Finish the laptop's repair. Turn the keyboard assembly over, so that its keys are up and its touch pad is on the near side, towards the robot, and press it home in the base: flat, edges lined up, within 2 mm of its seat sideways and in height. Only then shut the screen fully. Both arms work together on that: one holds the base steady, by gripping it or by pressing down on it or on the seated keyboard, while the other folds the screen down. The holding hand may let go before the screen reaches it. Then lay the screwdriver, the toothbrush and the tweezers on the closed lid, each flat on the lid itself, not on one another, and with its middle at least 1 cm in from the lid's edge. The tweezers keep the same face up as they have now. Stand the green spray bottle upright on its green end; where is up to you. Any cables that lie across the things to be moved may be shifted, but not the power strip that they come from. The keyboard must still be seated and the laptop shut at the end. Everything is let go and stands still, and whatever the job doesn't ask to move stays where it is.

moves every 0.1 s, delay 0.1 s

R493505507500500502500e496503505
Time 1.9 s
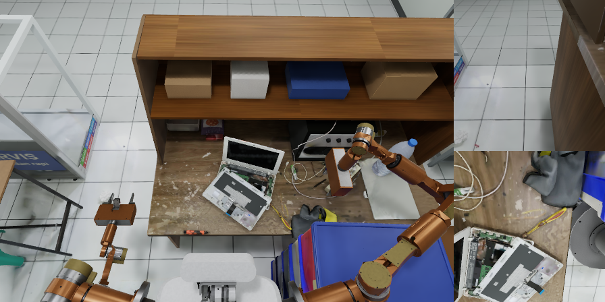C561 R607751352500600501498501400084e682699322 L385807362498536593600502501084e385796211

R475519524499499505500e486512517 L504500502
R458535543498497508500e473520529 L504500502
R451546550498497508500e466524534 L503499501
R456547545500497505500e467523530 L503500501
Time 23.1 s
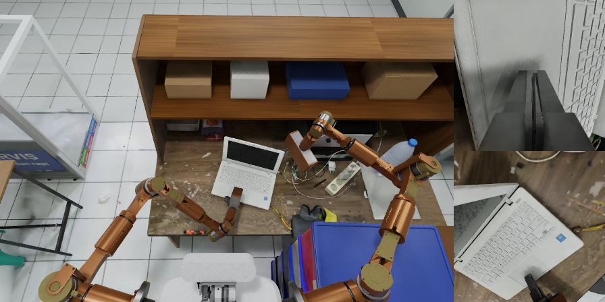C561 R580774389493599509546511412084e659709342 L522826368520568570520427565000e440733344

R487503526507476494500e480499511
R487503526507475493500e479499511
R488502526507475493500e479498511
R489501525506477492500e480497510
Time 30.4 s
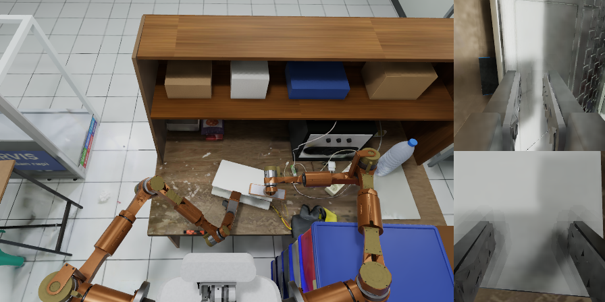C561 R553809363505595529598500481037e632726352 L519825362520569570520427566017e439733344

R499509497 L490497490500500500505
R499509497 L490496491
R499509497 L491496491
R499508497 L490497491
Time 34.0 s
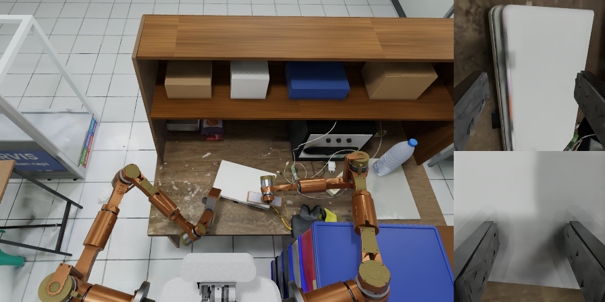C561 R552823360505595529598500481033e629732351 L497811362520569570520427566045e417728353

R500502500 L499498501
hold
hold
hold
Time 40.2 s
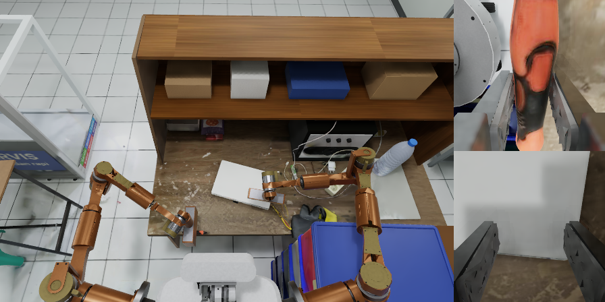C561 R552812359505595529598501481033e630725352 L470825322506600499502501600017e392728355

L500491501
hold
hold
hold
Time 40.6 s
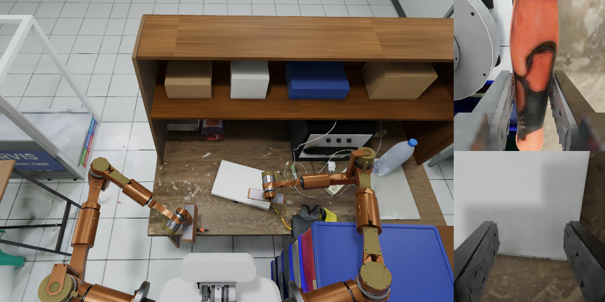C561 R552812359505595529598501481033e630725352 L471820322508600500502500600017e391723356

hold
L503500506500497500500
L506500511500494500500
L507500512500493500500
L508500512500493500500
L508500512500493500500
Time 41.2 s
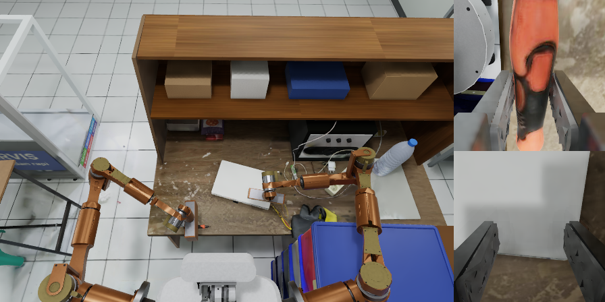C561 R552812359505595529598501481033e630725352 L472820327507600501493500600017e392723356

L505500509500495500500
L505500509500495500500
L507500511500493500500
L508499512500493500500e501507499
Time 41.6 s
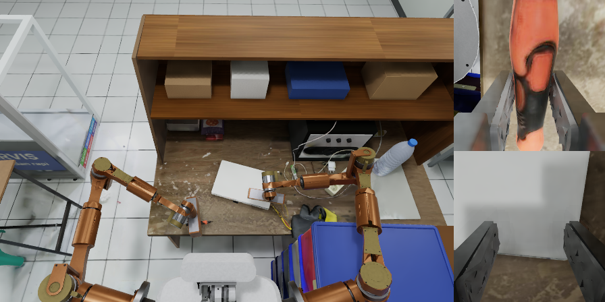C561 R552812359505595529598501481033e630725352 L475820331507600501484500599017e393723356

L507499512500493500500e501508498
L507501511500493500500
L505500508500495500500
L505500509500495500500
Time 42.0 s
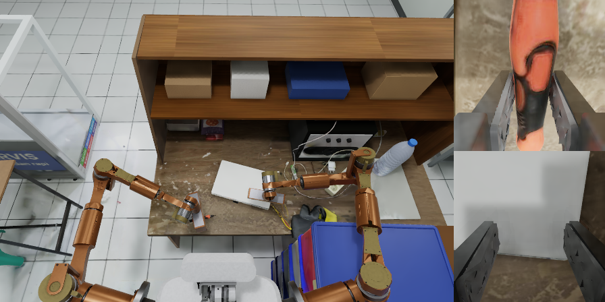C561 R552812359505595529598501481033e630725352 L478820336507600502474500597017e394725355

L507500511500494500500
L508500512500493499500
L507500512500493499500
L507500512500493500500
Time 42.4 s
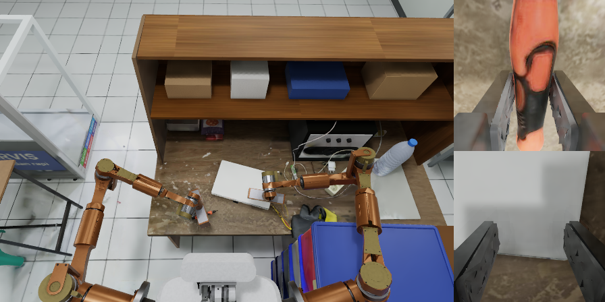C561 R552812359505595529598501481033e630725352 L481820341507600503466500594017e396725355

L506500508500495500500
L506500509500495500500
L506500511500493500500
L507499512500493500500
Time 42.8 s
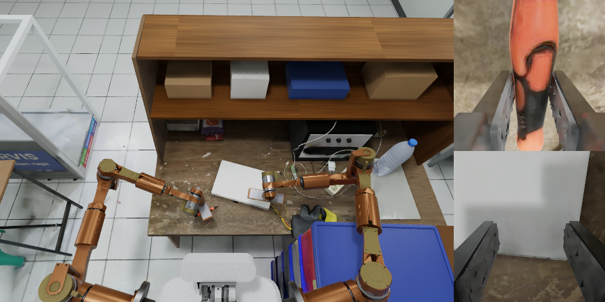C561 R552812359505595529598501481033e630725352 L483820345507600503457500590017e398725355

L508499512500493500500
L508500512500493500500
L506500509500495500500
L505500509500495500500
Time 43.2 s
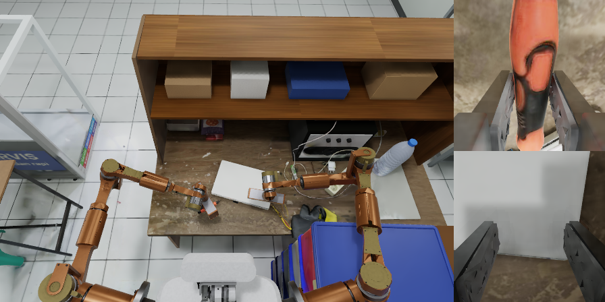C561 R552812359505595529598501481033e630725352 L486820350506600504448500586017e401725355

L506500511500494500500
L507500512500493500500
L508500512501493500500
L508500512501493500500
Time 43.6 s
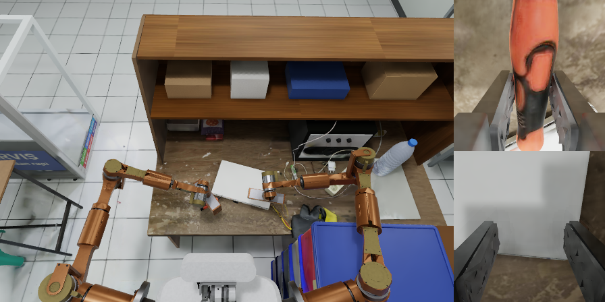C561 R552812359505595529598501481033e630725352 L489820355506600505440500580017e403725355

L506499509500495499500
L505499509500495499500
L506500511500493500500
L507500512500493500500
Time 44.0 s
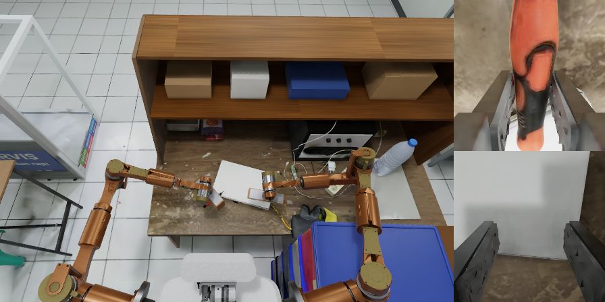C561 R552812359505595529598501481033e630725352 L491820359506600506433500575017e405725355

L508500511500493500500
L508500512500493500500
L506500508500495500500
L505500509500495500500
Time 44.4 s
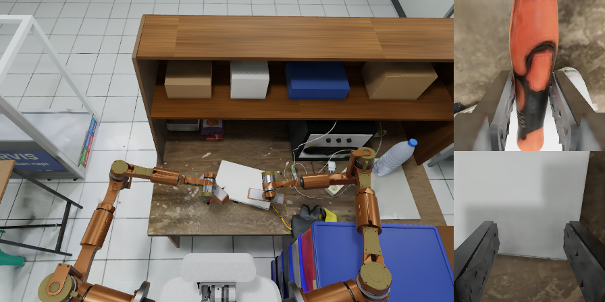C561 R552812359505595529598501481033e630725352 L494820364505600506426500568017e409726355

L506500511500494500500
L508499512500493500500
L508499512500493500500
L508500512500493500500
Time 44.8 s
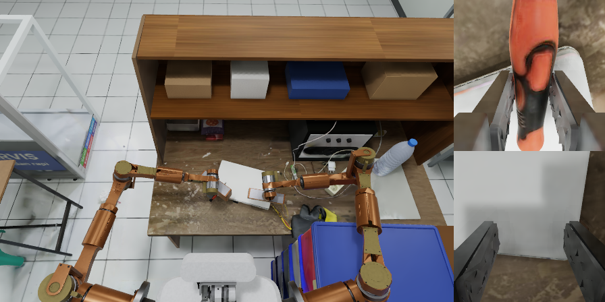C561 R552812359505595529598501481033e630725352 L497820369505600507420500560017e412726354

L506500508500495500500
L506500508500495500500
L507500511500494500500
L507499512500493499500
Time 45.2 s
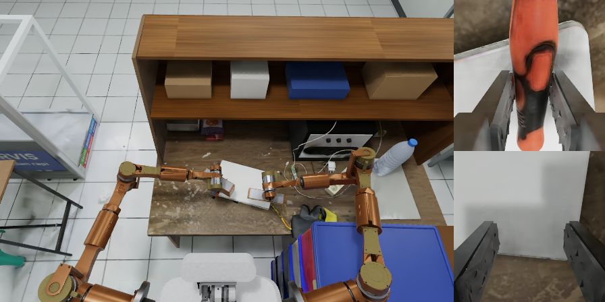C561 R552812359505595529598501481033e630725352 L499820373504600507415500553017e416726353

L507499511500493499500
L508500512500493500500
L506500509500495500500
L506501508501495500500
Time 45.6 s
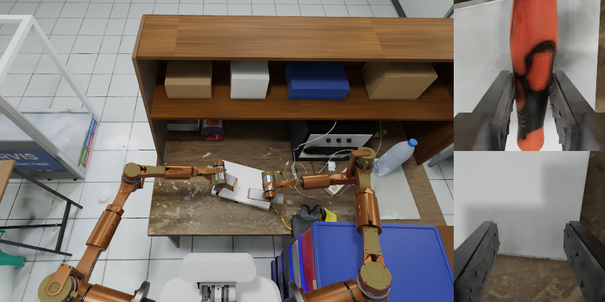C561 R552812359505595529598501481033e630725352 L502820378504600508410500544017e421727352

L507501510500493500500
L508501511500493500500
L508501512500493500500
L508502512500493500500
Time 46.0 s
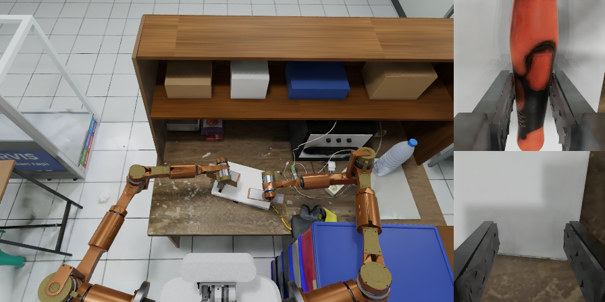C561 R552812359505595529598501481033e630725352 L505821383503600508406500535017e425727351

L505501507500496500500
L503506503500498500500
L502512503
L501509502
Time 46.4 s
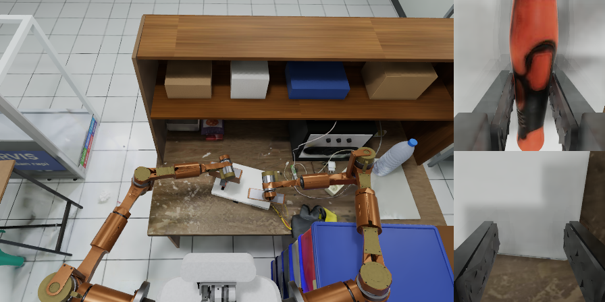C561 R552812359505595529598501481033e630725352 L507822386503600509404500530017e429728349

L501503500500499500514
L500500500500499500506
L500500500500500500508
L500500500500500500508
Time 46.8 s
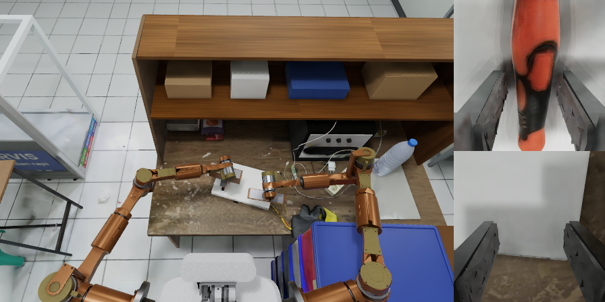C561 R552812359505595529598501481033e630725352 L507824386503600508404500529028e430729349

L498479500
L495459499
L491468502
L488487502
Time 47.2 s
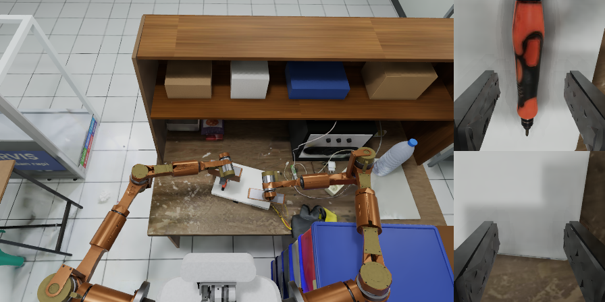C561 R552812359505595529598501481033e630725352 L506814386503600509404500529034e427724351

L486494500
L487493500
L487493501
L487494500
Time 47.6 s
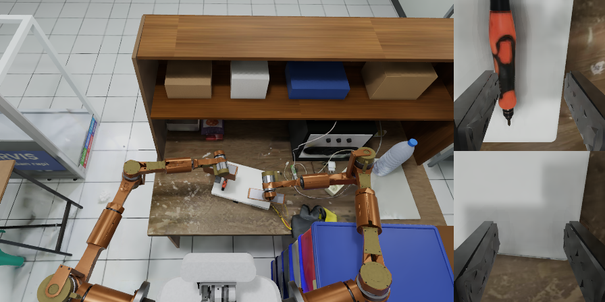C561 R552812359505595529598501481033e630725352 L501811386502600508404500529034e421722353

L488495500
L488495500
L487496500
L486497500
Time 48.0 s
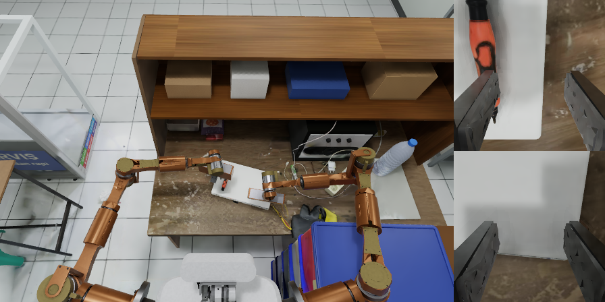C561 R552812359505595529598501481033e630725352 L496809385502600508404500529034e415720355

L486497500
L486496501
L487496500
L488497500
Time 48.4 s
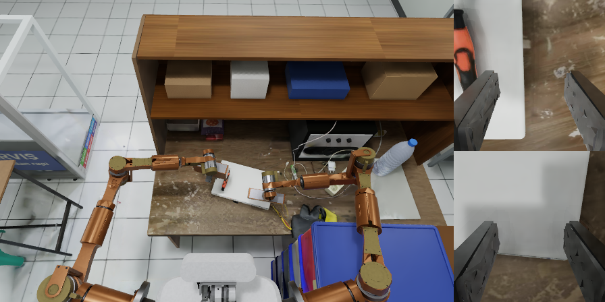C561 R552812359505595529598501481033e630725352 L490808385502600508404500529034e409719356

L491498500
L484483499
L475468498
L483478501
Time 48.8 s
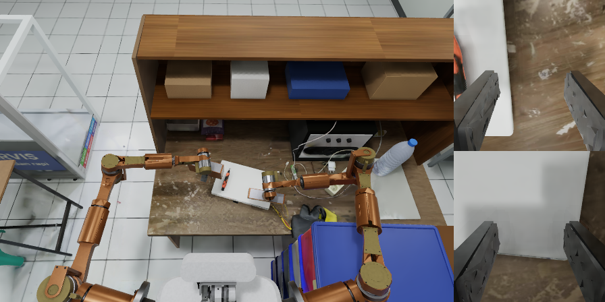C561 R552812359505595529598501481033e630725352 L484803385502600508404500529034e403717357

L495494501
hold
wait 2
R502501499499499500500e501500500
R506503496498495499500e505498499
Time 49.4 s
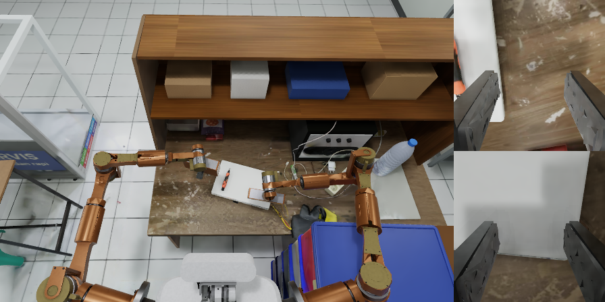C561 R552812359505596529598501482033e630725352 L481798385503600509404500529034e398714357

R511505493496491497500e509496498
R516507489495488496500e513495497
R520509485493485496500e518493496
R523510482492482497500e521491495
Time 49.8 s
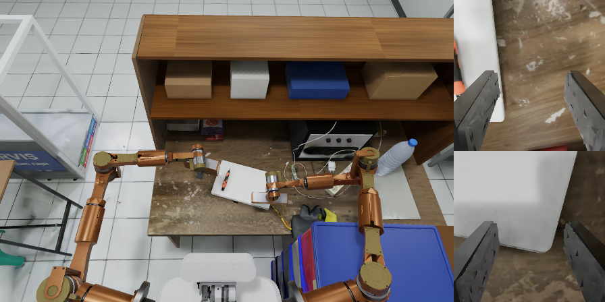C561 R558815355505597523600495497033e634724351 L481798385503600509404500529034e398714357

R525510481491481497500e523489494
R527509479490481497500e523489493
R526507478491481499500e524489492
R524506478491482500500e523490491
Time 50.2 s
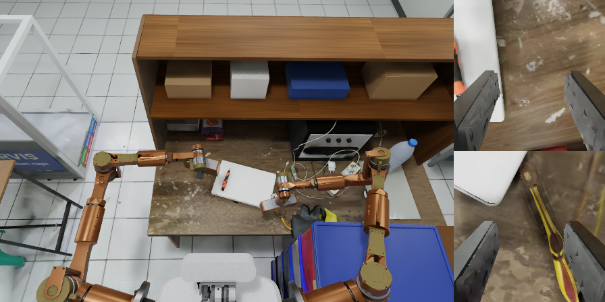C561 R568819347504599511596493527033e643720349 L481798385503600509404500529034e398714357

R522505479492484500500e520491492
R519504481493486500500e517491493
R516503483494488501500e515493493
R512501488495492501500e512494494
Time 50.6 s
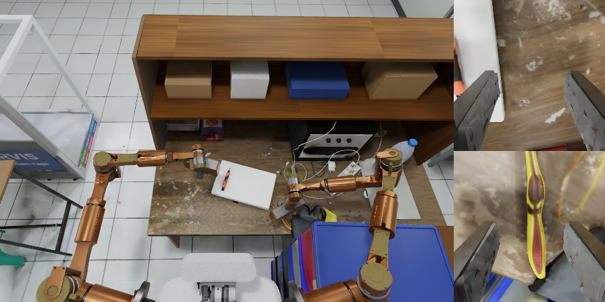C561 R576821338503600501587497550033e651716346 L481798385503600509404500529034e398714357

R507501493497496501500e507496497
R502500497e503499499
hold
hold
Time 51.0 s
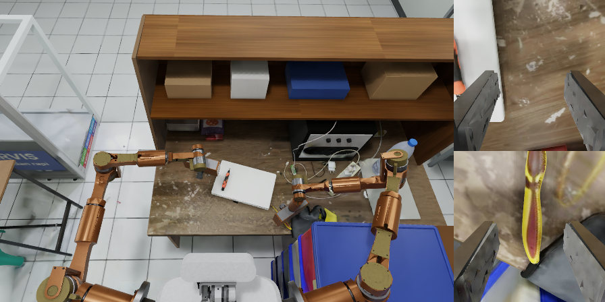C561 R579822335502600497584500555033e654715344 L481798385503600509404500529034e398714357

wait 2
R501506500
R501512500
R501515500500501500500
R501514500
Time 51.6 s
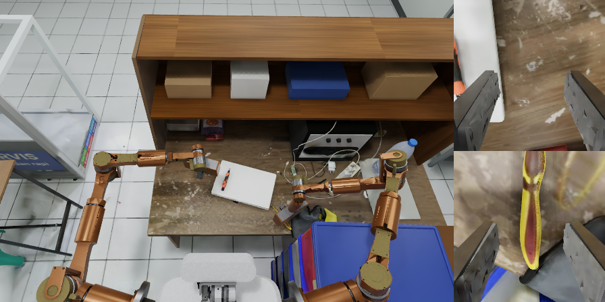C561 R579824336501600497584500555033e654716344 L481798385503600509404500529034e398714357

R501514500500501500500
R501512500
R501510499e495501503
R500510499e494501503
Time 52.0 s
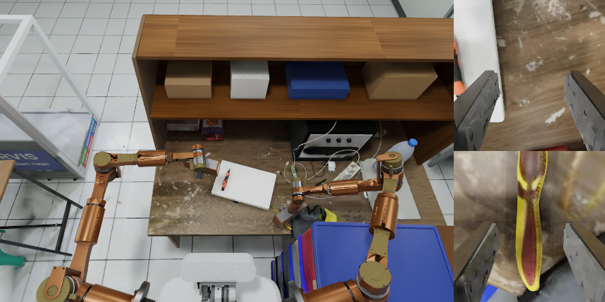C561 R580830335501600497584500554033e654719344 L481798385503600509404500529034e398714357

R499506501500501500485
R500502500500501500485
R500500500500500500485
R500499500500500500488
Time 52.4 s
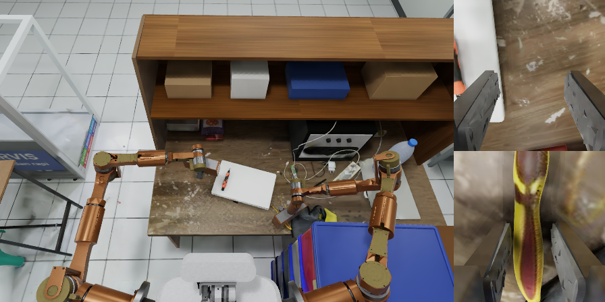C561 R580832336502600498585500553017e652719344 L481798385503600509404500529034e398714357

R500497500500500500494
R500496500500500500494
R500481500500500500494
R500467500e502474502
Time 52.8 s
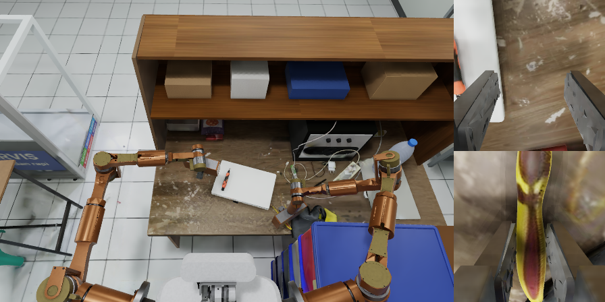C561 R580830335502600497585500553014e653717345 L481798385503600509404500529034e398714357

R499462501e502469502
R499462502
R500478501
R500494501
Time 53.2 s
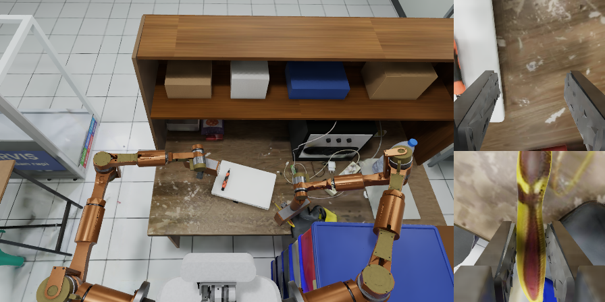C561 R579816335501600497585500553014e654708345 L481798385503600509404500529034e398714357

hold
hold
R496501506500503499490e495501503
R484503521502510499490e484505508
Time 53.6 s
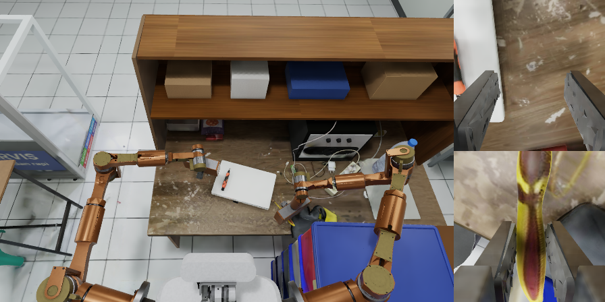C561 R579815336502600497585500552014e653707345 L481798385503600509404500529034e398714357

R467506539503518499490e470510514
R453507551503525500490e457515518
R442506554503530501490e449517519
R437504550502533501490e443517517
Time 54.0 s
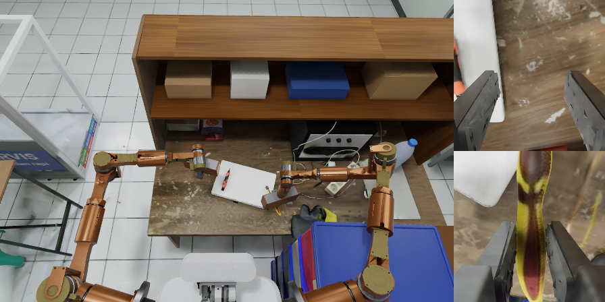C561 R565818353502600501597498523014e640711351 L481798385503600509404500529034e398714357

R437501542500532502490e443516513
R442500532499528502490e449514509
R454499522499522501490e458511505
R472499511499513501490e474507502
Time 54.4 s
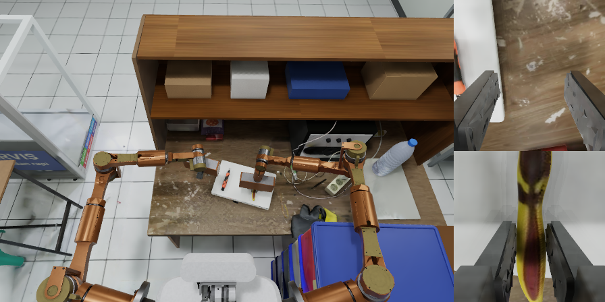C561 R540818370500600501598500479014e619717356 L481798385503600509404500529034e398714357

R489500504499505501490e491502501
R498500501
hold
hold
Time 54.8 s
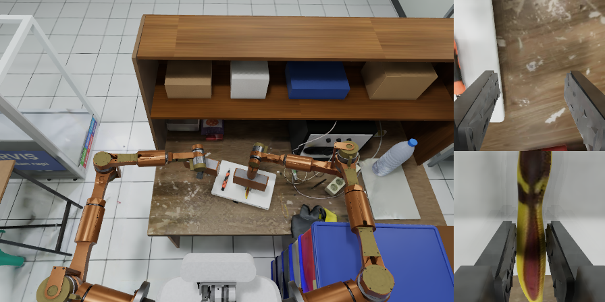C561 R535818372499600500596500471014e614719356 L481798385503600509404500529034e398714357

hold
R500506500
R500512500
R500513499
R500511500
R500509500
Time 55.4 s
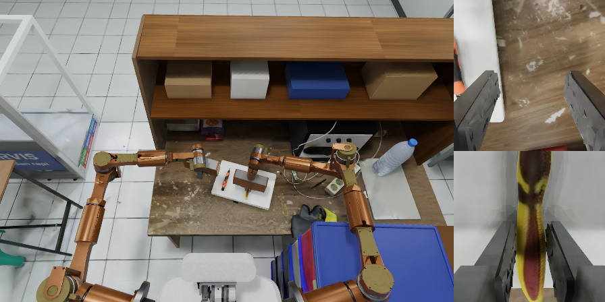C561 R535822372499600500596500471014e613721356 L481798385503600509404500529034e398714357

R500505500500499500514
R500501500500499500506
R500500500500500500512
R500500500500500500511
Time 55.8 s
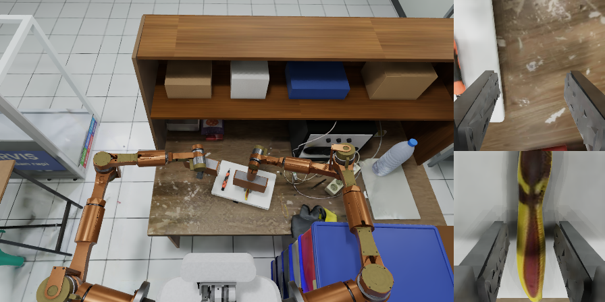C561 R535824372499600500596500471026e613721356 L481798385503600509404500529034e398714357

R500476500500500500507
R500452500
R499466502
R500491501
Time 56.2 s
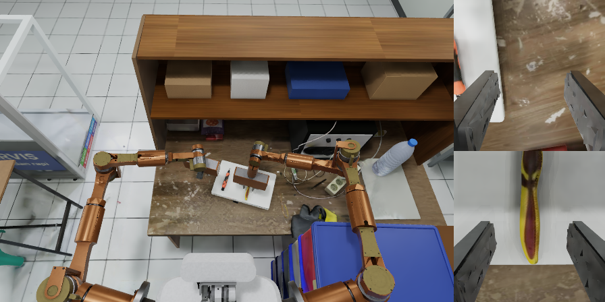C561 R535813372499600500596501471036e614717356 L481798385503600509404500529034e398714357

hold
hold
hold
R510502505500503499500e507499499
R536506516501509499500e528497497
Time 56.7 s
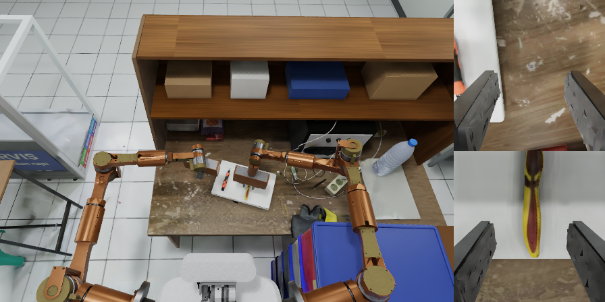C561 R535812372499600500596501471036e617715356 L481798385503600509404500529034e398714357

R572510527503517498500e555494491
R603512531504523497500e575490483
R623512526504527497500e585486473
R634510517504529496500e588483463
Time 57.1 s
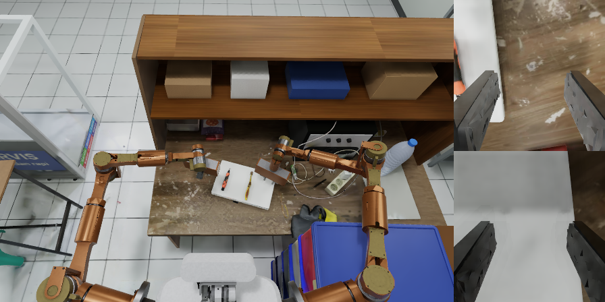C561 R568816383503600504584500446036e638712351 L481798385503600509404500529034e398714357

R632506505504528496500e581481456
R617502494504524496500e568480455
R592499489504519497500e551483461
R555498491502512498500e530489474
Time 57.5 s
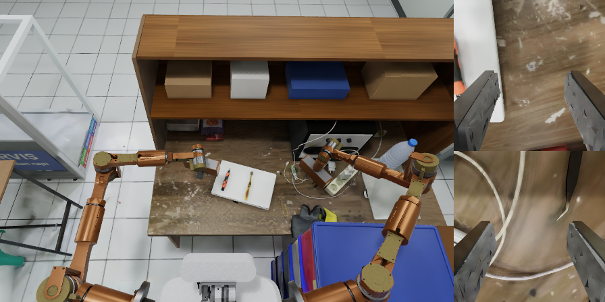C561 R619818384510599507558500419036e668705335 L481798385503600509404500529034e398714357

R521499496501505499500e511496490
R503500499
hold
hold
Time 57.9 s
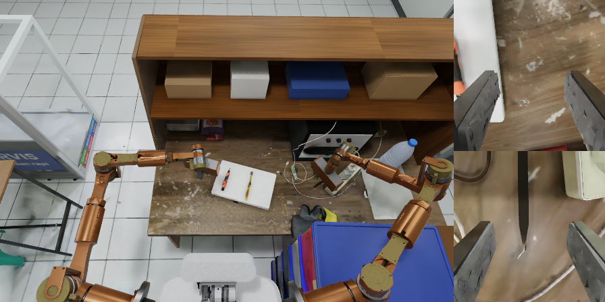C561 R629818382512599508552500415036e675703329 L481798385503600509404500529034e398714357

hold
R501501501500500500495
R501502501500500500495
R500502500
R500502501
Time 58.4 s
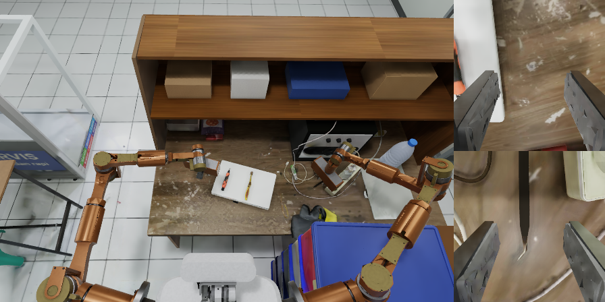C561 R629818382512599508552500415032e675703329 L481798385503600509404500529034e398714357

R500502501
R501503501
R501502501
R501502500
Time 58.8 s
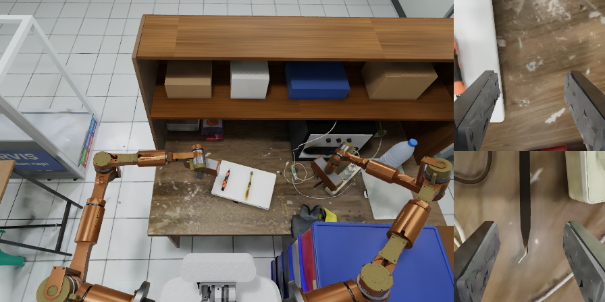C561 R629819383512599508552500415032e674703330 L481798385503600509404500529034e398714357

R500503500
R500503501
R501502501
R501502501
